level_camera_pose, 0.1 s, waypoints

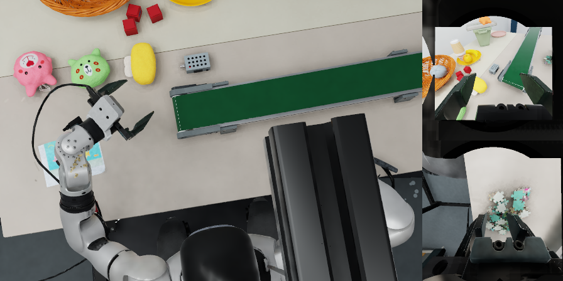R 224 1217 135, -2 100 -1, -18 0 98, 36. L -154 1052 254, 69 34 64, 65 10 -75, 82. Camera 1240, 0 99 16, 100 0 0
R556804284498600499482500598036 L461763313569534564565510425082

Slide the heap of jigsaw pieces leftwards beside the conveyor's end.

R551804282498600499478500598035
